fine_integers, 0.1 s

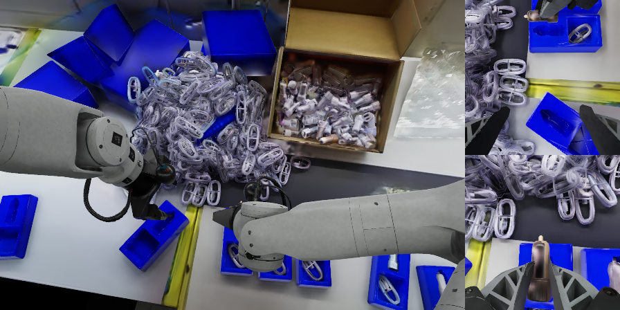R 331 -16 86, 38 17 -91, 9 -99 -14, 18. L 322 146 157, 2 -34 -94, -100 -7 1, 81. Camera 113 -25 838, 44 6 -90, 14 -99 0
33104,-1577,8633,-29234,-936,-5876,1772,32177,14636,15686,21081,-19623,3615,8105

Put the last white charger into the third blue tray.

31367,-1470,8342,-29278,-1095,-5708,388,32174,14634,15684,21085,-19626,3617,8194
